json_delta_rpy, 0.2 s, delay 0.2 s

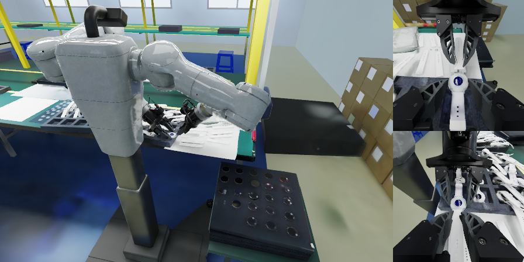R 179 -183 53, 3 69 -73, 100 -5 -1, 19. L 184 -135 34, -3 -74 -67, -100 5 0, 41. Camera -600 -436 612, 81 17 -56, 21 -98 0

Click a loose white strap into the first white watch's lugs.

{"right": {"position": {"x": 0.0, "y": 0.0, "z": -1.7}, "grip": 0.00}, "left": {"grip": 0.00}}
